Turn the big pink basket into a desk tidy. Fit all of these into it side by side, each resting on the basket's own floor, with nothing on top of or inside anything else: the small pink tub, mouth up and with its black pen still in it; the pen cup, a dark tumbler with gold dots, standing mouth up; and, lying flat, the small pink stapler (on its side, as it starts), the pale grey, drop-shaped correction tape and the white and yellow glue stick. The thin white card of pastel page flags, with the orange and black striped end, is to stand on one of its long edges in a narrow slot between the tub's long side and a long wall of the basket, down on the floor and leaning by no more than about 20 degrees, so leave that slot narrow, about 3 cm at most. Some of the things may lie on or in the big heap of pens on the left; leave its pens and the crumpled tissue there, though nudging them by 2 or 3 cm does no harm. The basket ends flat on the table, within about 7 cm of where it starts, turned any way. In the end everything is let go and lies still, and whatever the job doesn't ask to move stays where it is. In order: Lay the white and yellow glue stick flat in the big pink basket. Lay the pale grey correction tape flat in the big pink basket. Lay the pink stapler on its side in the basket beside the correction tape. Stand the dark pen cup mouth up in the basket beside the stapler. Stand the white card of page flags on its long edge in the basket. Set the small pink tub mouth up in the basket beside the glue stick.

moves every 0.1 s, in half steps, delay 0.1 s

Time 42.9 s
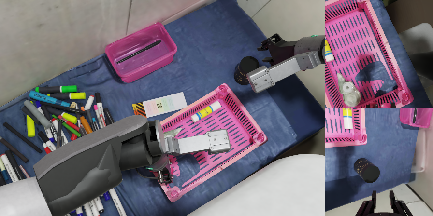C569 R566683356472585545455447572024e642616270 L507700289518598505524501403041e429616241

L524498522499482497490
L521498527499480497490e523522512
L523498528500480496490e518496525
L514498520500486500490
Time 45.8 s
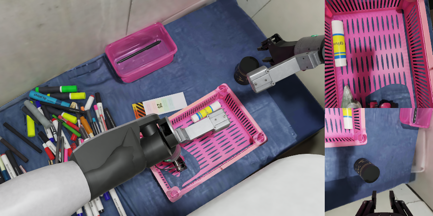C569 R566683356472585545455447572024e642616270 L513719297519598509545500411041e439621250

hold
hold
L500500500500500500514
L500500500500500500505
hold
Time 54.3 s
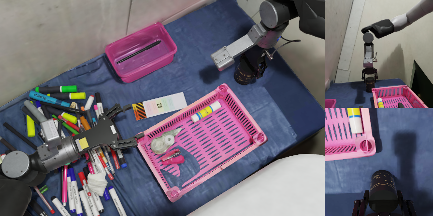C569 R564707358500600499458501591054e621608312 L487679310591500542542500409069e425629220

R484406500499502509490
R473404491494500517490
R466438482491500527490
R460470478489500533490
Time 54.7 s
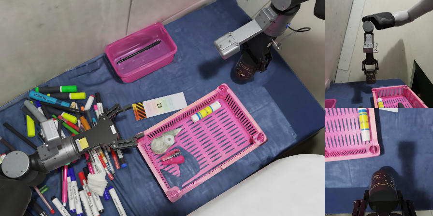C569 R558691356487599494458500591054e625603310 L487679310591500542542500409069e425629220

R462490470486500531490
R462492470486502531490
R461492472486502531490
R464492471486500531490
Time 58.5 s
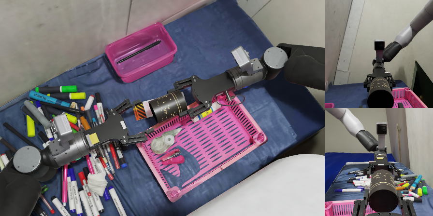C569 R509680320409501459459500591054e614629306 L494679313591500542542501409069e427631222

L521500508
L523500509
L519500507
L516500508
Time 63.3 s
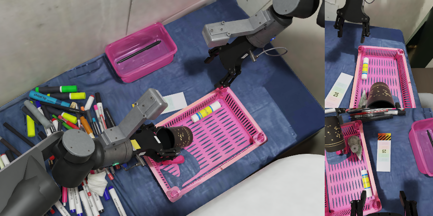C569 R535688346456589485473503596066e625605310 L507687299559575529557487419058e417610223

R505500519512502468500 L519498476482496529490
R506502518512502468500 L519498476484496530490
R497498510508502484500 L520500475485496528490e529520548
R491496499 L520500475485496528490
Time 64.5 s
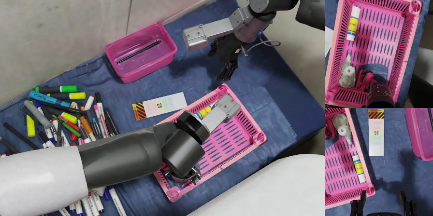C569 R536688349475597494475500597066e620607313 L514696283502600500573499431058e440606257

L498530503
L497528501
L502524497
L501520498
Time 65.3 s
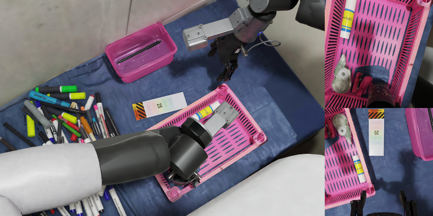C569 R536688349475597494475500597066e620607313 L513704284500600500573500432058e444607259

L500512500
L501506498
hold
hold
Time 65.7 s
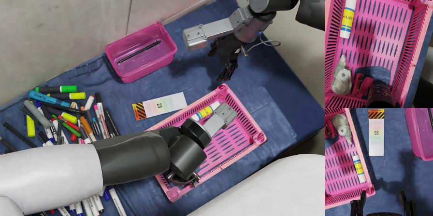C569 R536688349475597494475500597066e620607313 L513705284500600500573500432058e444607259

hold
L502500501500500500514
L502500501500500500509
L501500498500500500507
hold
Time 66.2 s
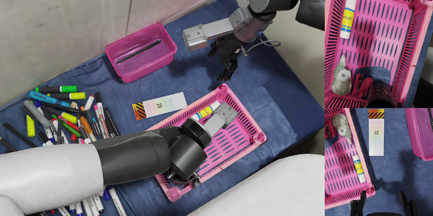C569 R536688349475597494475500597066e620607313 L513705284500600500573500432067e444607259

hold
hold
L500478500
L500456500
L500442507
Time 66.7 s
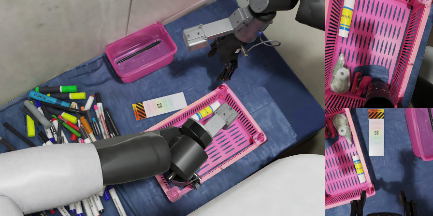C569 R536688349475597494475500597066e620607313 L514702283500600499573499432067e444605260

L499440506
L499462506
L498486508
L498498503
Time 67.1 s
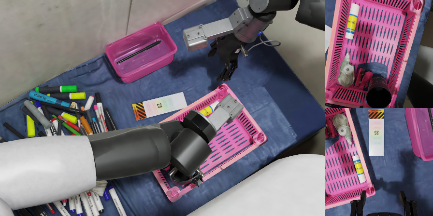C569 R536688349475597494475500597066e619607314 L514694284500600500573500432067e443599260

hold
R473510491500498496500
R449522481502498492500
R437522476502498492500
R440522480502498492500
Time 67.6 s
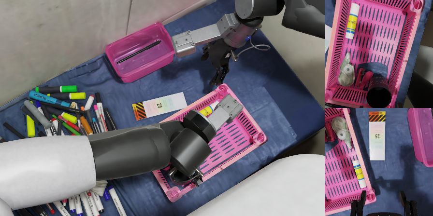C569 R529691346480598495475500597066e613611317 L514694284500600500573500432067e443599260

R435524480502498492500
R438524479502498492500
R436524478502498492500
R435526480503500490500
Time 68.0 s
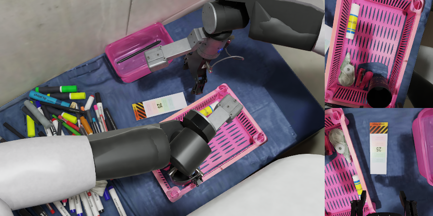C569 R517696342486599497475500597066e601617321 L514694284500600500573500432067e443599260

R438524479502498492500
R438522479502498492500
R440524483503500490500
R442522479502498492500
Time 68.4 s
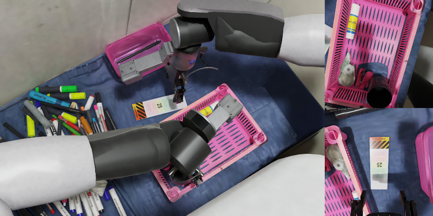C569 R505701338493600498475500597066e588621324 L514694284500600500573500432067e443599260

R463514487
R472510492500500496500
R474512496e459494506
R470510491502500497500e460494504
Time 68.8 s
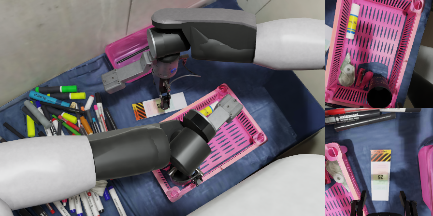C569 R498704335496600498474501597066e579622324 L514694284500600500573500432067e443599260

R479508499503500495500
R480506498
R485506498502500497500
R488506497
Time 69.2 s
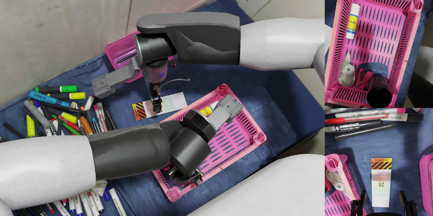C569 R495706334498600499474500597066e573622324 L514694284500600500573500432067e443599260

R488506497
R488506500
R491506499501500498500
R496504500
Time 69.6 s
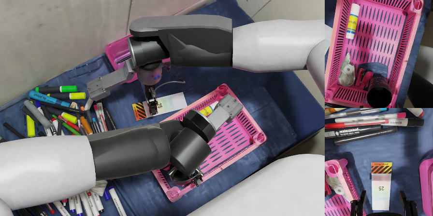C569 R492706333499600500474500597066e570622324 L514694284500600500573500432067e443599260

hold
hold
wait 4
R500506500
R500510500
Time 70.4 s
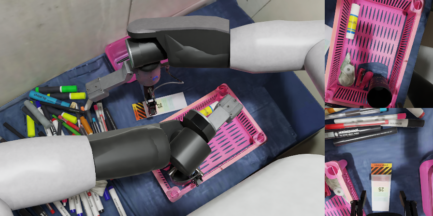C569 R492707334500600500474500597066e569623324 L514694284500600500573500432067e443599260

R500514500
R501516498
R501516498
R499516497
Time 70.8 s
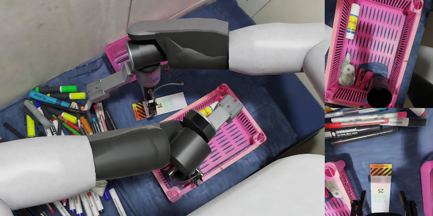C569 R492709334500600500474500597066e569624323 L514694284500600500573500432067e443599260

R498514499
R501514498
R501514498
R501516498
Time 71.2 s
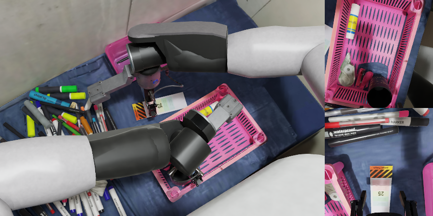C569 R492712334500600500474500597066e568625322 L514694284500600500573500432067e443599260

R498510499
R498510499
R498512499
R501516498
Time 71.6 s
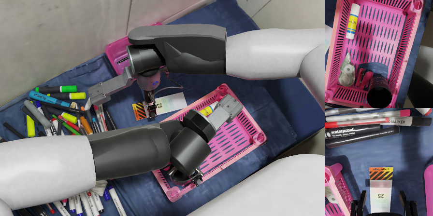C569 R492714334500600500474500597066e568626322 L514694284500600500573500432067e443599260

R501516498
R501514498
R499514497
R498516499
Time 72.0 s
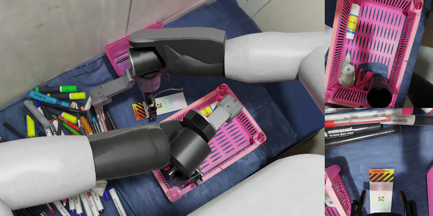C569 R492717334500600500474500597066e568628321 L514694284500600500573500432067e443599260

R501516498
R501514498
R501514498
R498510499
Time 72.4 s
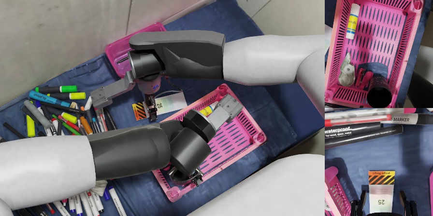C569 R492719334500600500474500597066e567629320 L514694284500600500573500432067e443599260

R498508499
R498508499
R501510498
R501510498e496496502
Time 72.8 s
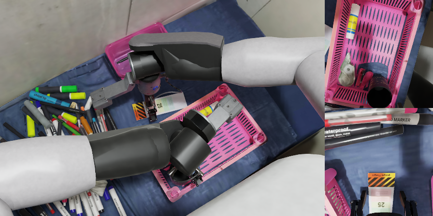C569 R492721334500600500474500597066e567629320 L514694284500600500573500432067e443599260

R500508500e496494502
R501506503
R499506502
R498508499
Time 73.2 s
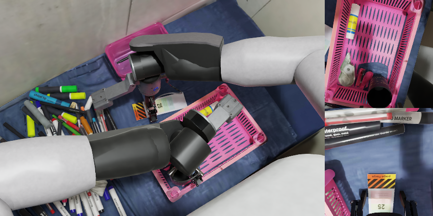C569 R492722334500600500474500597066e566629320 L514694284500600500573500432067e443599260

R499506497
R499504497
R500500500
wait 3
R500500500500500500472 L496494507509514501460
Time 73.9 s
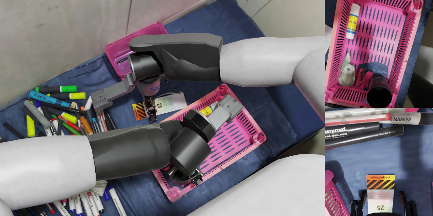C569 R492722334500600500474500597066e566629320 L514694284500600500573500432067e442599260

R500500500500500500472 L491488515518526501460
R501502498500500500482 L493484512519530500471
R501502498500500500488 L494484510519530500491e481478489
R502472497500500500488 L494486510517530499500e485464493
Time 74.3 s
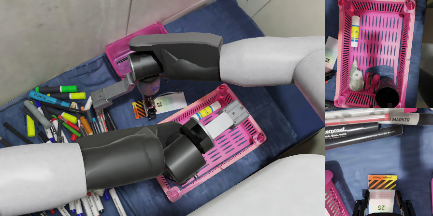C569 R492722334499600500474499597051e566628321 L512691288502599514558511419027e439598258

R500442496497500501488 L489486514518530501500
R496446502 L490492508513518501500
R496444502496500507490 L493494503511516502500e498460499
R499436490488500512490 L493492508513522501500e499446502
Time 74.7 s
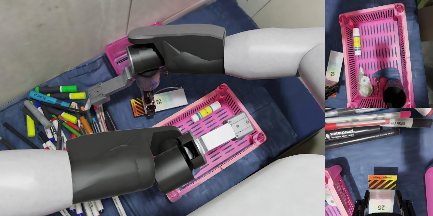C569 R492713332498600497474502596051e569624323 L511689291505597525544520413027e437593256

R498434496488502512490 L489488510513522501500
R495436492483502516490 L488488509515522502500
R493434484476500521490 L487488513520528502500
R495432485472502523490 L488488512520530505500e498454492
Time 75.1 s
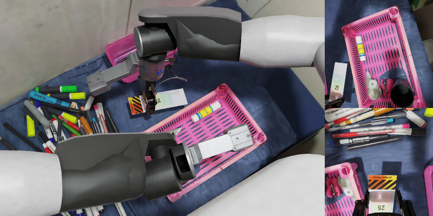C569 R490699329487598483473513595051e576621325 L510686294510593536527532409027e436584255

R495432485475502522490 L486486512521528508500e500456493
R496432484475502522490 L486484515523530509500
R495434481472502523490 L488486512523528509500
R496436484473502521490e535480505 L486488512522526511500
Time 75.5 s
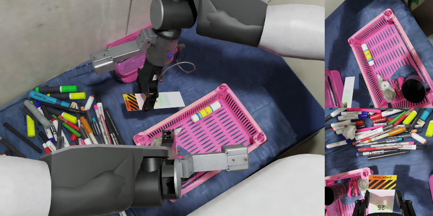C569 R488685324471589465470527592051e583619325 L507683298514586549506549413027e436577254

R497436482473502521490e533478504 L487488513523526512500
R500464493480500518490 L487486513525526513500e492496490
R500492493483500516490 L488488512522526513500e487502490
R501508494490502505490 L487492511521522512500
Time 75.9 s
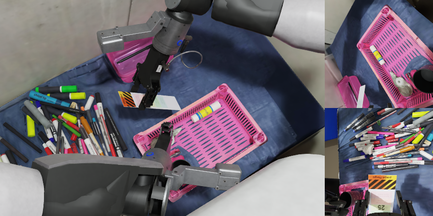C569 R487677321460577451465537586051e588617325 L505679303518577561485564424027e436573253

R504506498 L488490512523524512500
L490488513525526513500
Re504484505 L488490512524524514500e491500492
Re503482507 L496510530519520511500e493526500
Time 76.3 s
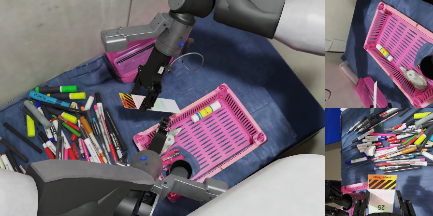C569 R487678320459576449466539585051e588618325 L504675306523566572465574443027e436573253

R503500507 L501530540510512506500
R501498505 L504530540509508505500
L510526530503504502500e496542507
L510526522e488548497
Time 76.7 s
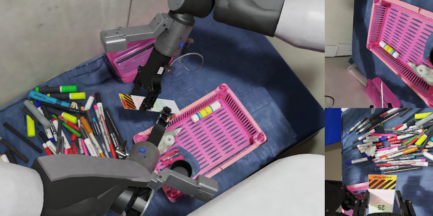C569 R487678320460576449466539586051e588616326 L505680314526562574459576450027e436578254

L506520520
Re504486505 L507516516
Re504484505 L509514512e493530496
L509512508e486534492
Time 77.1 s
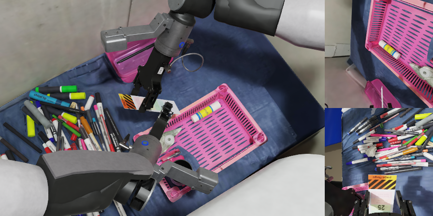C569 R488678320460576449466539586051e588615326 L506683318526562574459576450027e435584254

L505510508
L505510508
L506510509
L508510507e491526492
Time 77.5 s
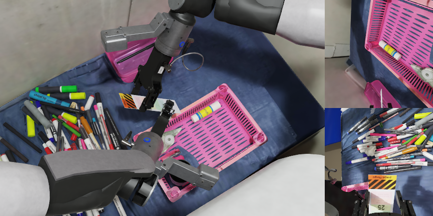C569 R488678321460576450466539586051e588614326 L506685320525562574460576450027e434588253

L508504502e489524491
L501504498
hold
hold
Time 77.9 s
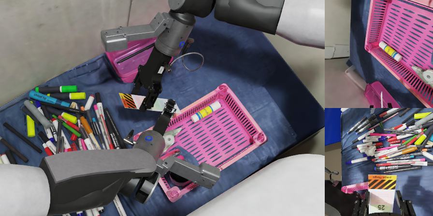C569 R488678321460576450466539586051e588614326 L507685320526562574460576450027e433590253

hold
L501500498500500500473
L501500498500500500473
L500500500500502500485
L504498500
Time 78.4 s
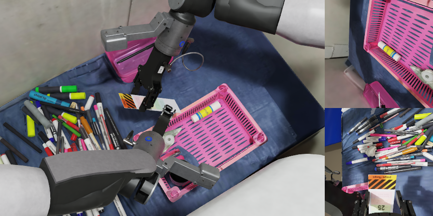C569 R487677320459576449466539586051e588614326 L506686320525563574460576449001e433591253

L503498502
hold
L503498499
L503498499
L503498499
L504496500
L504496500
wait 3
R500502500500500500514
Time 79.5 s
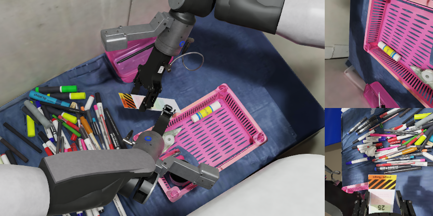C569 R487677321459576449466539586051e588614326 L506686320526563574459576449001e433590253

R500502500500500500512
R501502498500500500509
R500498496 L497504501
R499498497 L497504501
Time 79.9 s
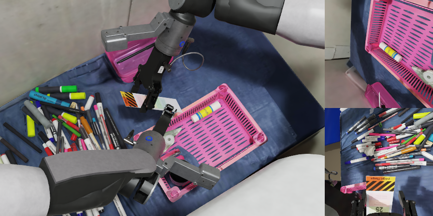C569 R488678321460577450466538586062e589613326 L507685320526562574459577450001e433590253

L497504501
R499498497
R517482515502498501500
R533466534506496501500
R532464540508498502500
R536486541515494502500 Le488518488
R546508544522490502500 Le488520486
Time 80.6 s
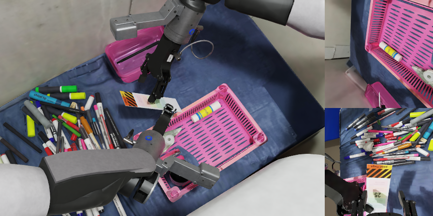C569 R494674328460580454463532587062e594610326 L507686320527562574458576451001e432591252

R549512543522490502500
R549512543522490502500 L510500495494492494499
R550514544525490501500e536472494 L522500490489488487499
R547512542522492502500e535474493 L531498488489490484499e491536488
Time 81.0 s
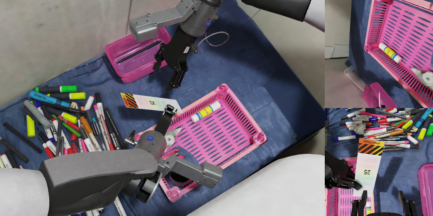C569 R504678338462586466456516588062e600606325 L509686319526564572464576446001e431595251

R549512546522490502500 L532500486487490483499e490540485
R551512547525490501500 L536500487485486479499
R544512539521492501500 L533500487487488483499
R522504518509496501500 L536498487486486480499
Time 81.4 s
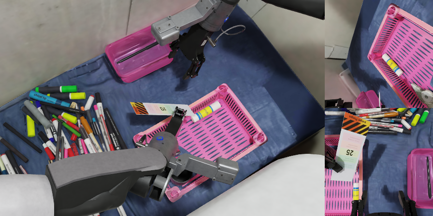C569 R514681347464591478450500586062e606603324 L516686317528567568478574436001e431602249

R505500503 L545500483481484477499
L552500480479482473499
L554500481479482473499
R499496497 L554500481481482474499
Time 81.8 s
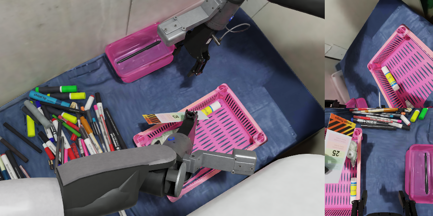C569 R514681347464591479450500586062e607603323 L525686313532572562499565424001e432611248

R499496497 L553498483479482476499
L552500480478482475499
Re498486503 L553500483478480475499
Re498486503 L551502482477480477499
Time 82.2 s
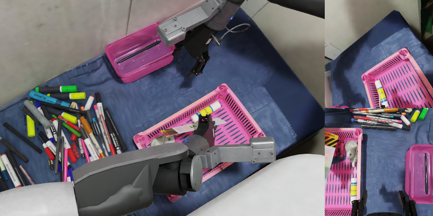C569 R514681347464591479450500586062e607602323 L535687309537575555520551417001e437622246

L553500483478480478499
L553498483478480478499
L555500479477480477499
L554502481477480477499
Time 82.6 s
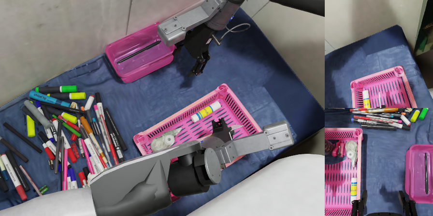C569 R515681347464591479449500586062e607601323 L545687305541577549539533414001e443633243

L552506480476480478499e543548486
L538532483482486484499e530530490
L523554488491492492499
L513564487493496496499
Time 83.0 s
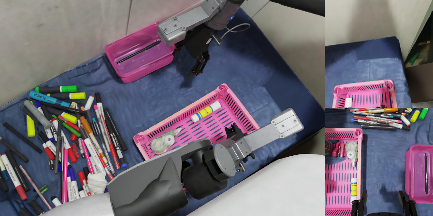C569 R514681347464591479449500586062e607601323 L553692303545578544551518416001e450641241

L510544487
Re498488503 L504536493
Re498488503 L503532495
L501532494
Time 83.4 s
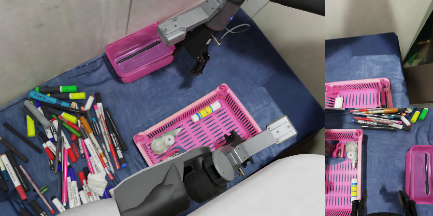C569 R515681347464591479449500586062e607600324 L555700301546578543552516416001e451643239

L501526494
L501520494
L501518494
L502516497
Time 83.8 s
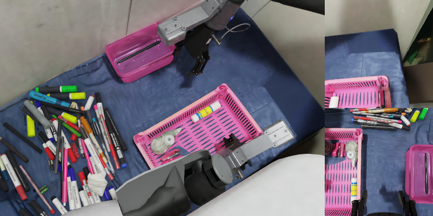C569 R514681347464591479449500586062e607599324 L555704301546578543552516416001e452643238

L500516496
L500514496
L500514496
L499508497
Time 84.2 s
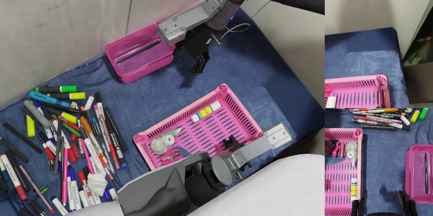C569 R514681347464591479449500586062e607599324 L555706301546578543552516416001e452644238

L501504498
hold
hold
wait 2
L501502498500500500514
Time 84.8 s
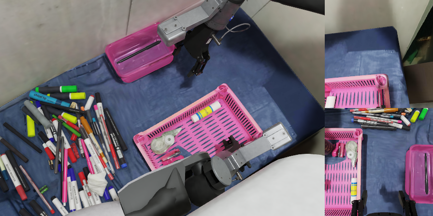C569 R514681347464591479449500586062e607599324 L555706300546578543552516416001e452644238

L501500498500498500507
hold
hold
hold
